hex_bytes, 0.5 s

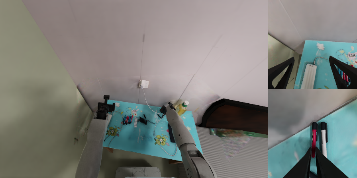R 321 927 484, -2 90 44, 77 30 -56, 11. L -223 723 443, -7 62 78, 99 13 -2, 89. Base. Camera 944, 1 76 65, 100 -1 0

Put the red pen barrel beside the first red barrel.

8198097FE8088017FCFFF80080080080080080002D800800800
